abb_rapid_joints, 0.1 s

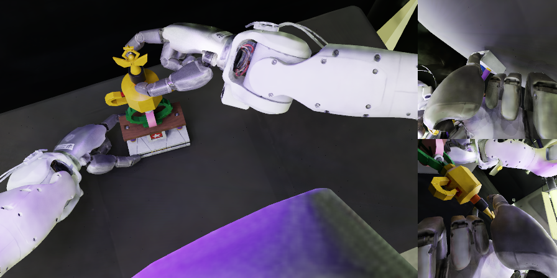R joints 89 -42 -9 91 -52 -15 -1, 527 14 272, 3 91 -40, -100 4 1, 37, tips -32 -72 202, -27 -116 199, -14 -76 99, 6 -79 90, 22 -88 79. L joints 81 -27 -40 56 -49 -17 22, 533 79 20, -6 -64 -77, 100 -10 1, 69, tips -54 58 199, -52 142 199, -18 73 100, 1 74 93, 22 80 85. Camera 187 29 789, 35 -14 -93, -37 -93 0
T_ROB_R: MoveAbsJ [89.1,-42.3,-9.2,91.3,-51.5,-15.0,-1.4], vmax, fine, tool0;
T_ROB_R: g_MoveTo 36.9;
T_ROB_R: Set_thumb [-32.4,-72.3,201.7];
T_ROB_R: Set_index [-27.0,-116.0,198.9];
T_ROB_R: Set_middle [-13.6,-76.3,99.5];
T_ROB_R: Set_ring [5.9,-79.0,90.2];
T_ROB_R: Set_little [22.2,-87.8,79.2];
T_ROB_L: MoveAbsJ [81.1,-27.5,-39.6,56.5,-49.2,-16.6,21.9], vmax, fine, tool0;
T_ROB_L: g_MoveTo 69.4;
T_ROB_L: Set_thumb [-53.8,58.5,198.6];
T_ROB_L: Set_index [-52.4,142.1,199.3];
T_ROB_L: Set_middle [-18.3,73.3,99.9];
T_ROB_L: Set_ring [1.0,74.2,93.0];
T_ROB_L: Set_little [21.6,80.3,85.3];

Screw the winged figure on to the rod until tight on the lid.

T_ROB_R: MoveAbsJ [89.7,-39.6,-9.1,82.4,-51.2,-4.3,9.8], vmax, fine, tool0;
T_ROB_R: g_MoveTo 39.9;
T_ROB_L: g_MoveTo 27.0;
T_ROB_L: Set_thumb [-54.0,58.1,198.6];
T_ROB_L: Set_index [-52.1,141.5,199.4];
T_ROB_L: Set_ring [1.1,74.1,93.1];
